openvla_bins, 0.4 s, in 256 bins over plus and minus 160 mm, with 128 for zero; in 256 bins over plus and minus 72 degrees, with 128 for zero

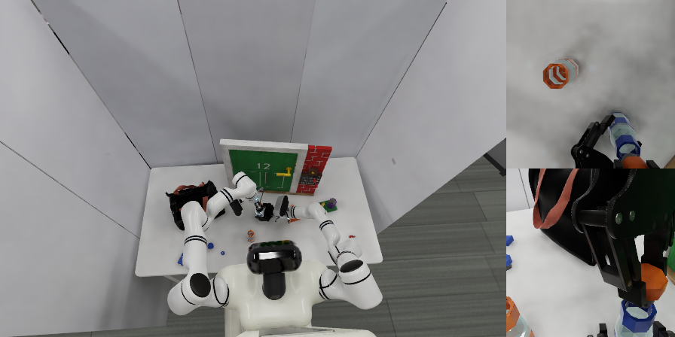R 35 220 1385, -76 10 65, 28 -84 47, 53. L 27 177 1311, 20 39 90, -48 -76 44, 28. Camera 1371, -2 -49 -87

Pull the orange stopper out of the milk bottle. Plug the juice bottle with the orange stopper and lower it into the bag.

177 161 91 122 138 136 68 120 135 93 126 114 106 0
